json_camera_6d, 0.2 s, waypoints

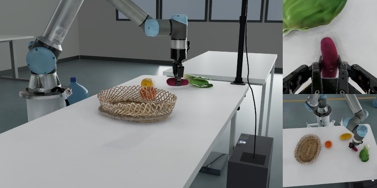R 174 -56 1599, 0 97 24, 10 24 -96, 39. Camera 363, 0 -97 -24
{"arm": {"position": [0.174, -0.056, 1.599], "rotation": [0.995, -0.027, 0.101, 0.105, 0.243, -0.964], "gripper": 0.039}}

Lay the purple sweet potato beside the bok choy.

{"arm": {"position": [0.174, -0.052, 1.600], "rotation": [0.995, -0.024, 0.102, 0.105, 0.247, -0.963], "gripper": 0.000}}
